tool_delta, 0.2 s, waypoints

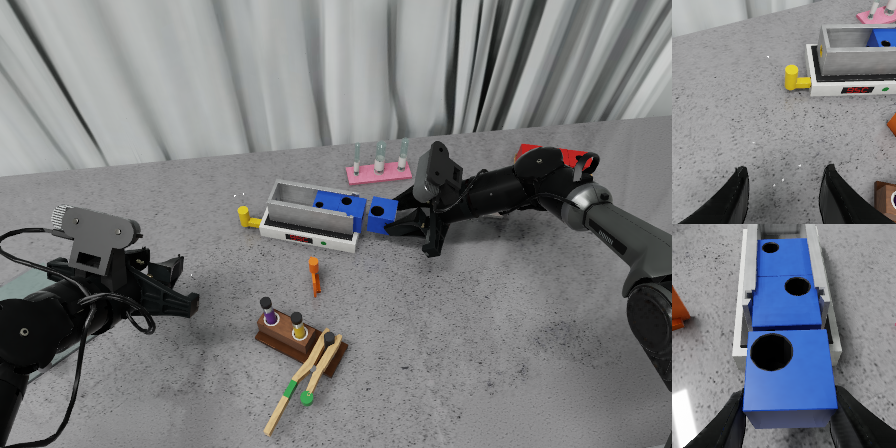R 93 590 465, -80 57 19, 23 -1 97, 40. L -214 493 317, 22 57 79, 96 0 -27, 37. Camera 657, 0 80 60, 100 0 0

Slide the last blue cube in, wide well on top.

R502500505500500500460 L500500500500500500499
